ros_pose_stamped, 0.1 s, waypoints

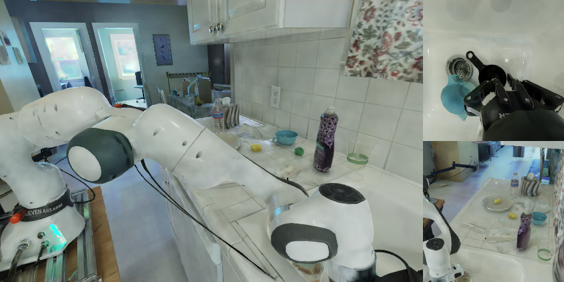R 540 -624 58, 10 -21 -97, -99 3 -10, 28. Camera 165 -692 630, 47 79 -39, 84 -53 -6
pose: {position: {x: 0.5395, y: -0.6241, z: 0.0577}, orientation: {x: 0.689, y: -0.715, z: 0.109, w: 0.037}}
gripper: {position: 0.0282}

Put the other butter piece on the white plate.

pose: {position: {x: 0.5392, y: -0.6223, z: 0.0845}, orientation: {x: 0.689, y: -0.715, z: 0.110, w: 0.042}}
gripper: {position: 0.0307}
